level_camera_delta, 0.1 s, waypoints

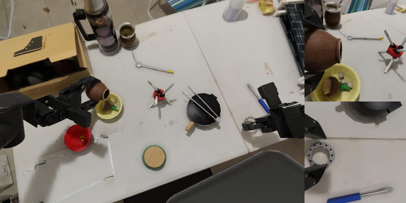R 399 808 175, -6 99 16, 95 0 32, 55. L -211 749 294, 50 66 56, -17 71 -68, 80. Camera 862, 0 95 31, 100 0 0

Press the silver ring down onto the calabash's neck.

R499499501500501501459 L500500501500500500459
